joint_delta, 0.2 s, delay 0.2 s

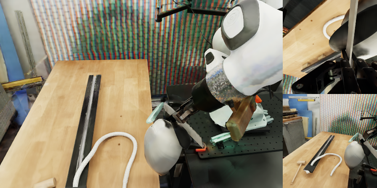R joints 81 -40 -25 -164 -54 112 132, 273 189 289, 45 -30 -84, 64 76 7, 4. Camera 383 576 707, -3 -76 -65, -100 4 0

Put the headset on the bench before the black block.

R248622502547445616456496
